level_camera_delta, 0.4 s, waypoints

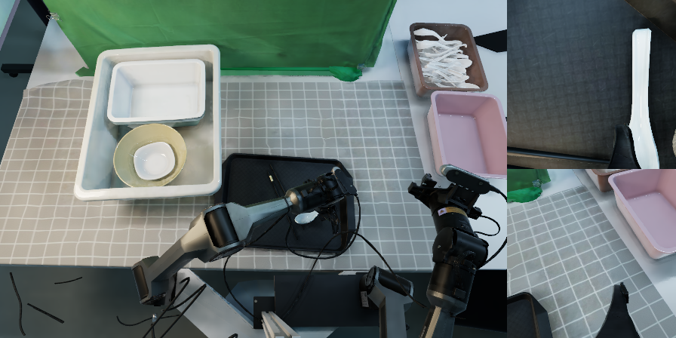R 435 668 236, 33 59 73, 91 0 -41, 53. L 204 877 238, 14 99 9, 52 1 -86, 37. Camera 943, 1 93 38, 100 -1 0

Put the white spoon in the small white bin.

R500500500500500500501 L517543507500499497501
